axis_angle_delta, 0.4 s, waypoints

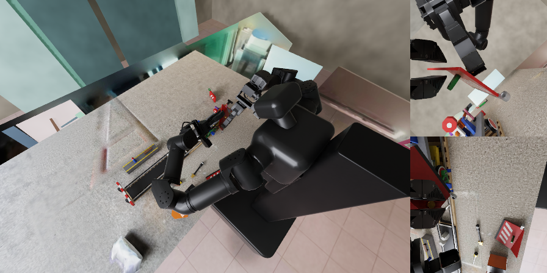R 279 -1 213, 20 45 -87, -16 89 43, 14. L 335 -25 258, -2 -100 -3, 71 1 -70, 25. Camera -38 468 996, 38 -36 -85, -70 -71 -1

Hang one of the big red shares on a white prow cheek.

right position: 0.0 0.0 0.0; gripper: 0.0
left position: -0.2 -0.2 -0.1; rotation: 0.65 0.54 -0.53 0.4; gripper: 2.1
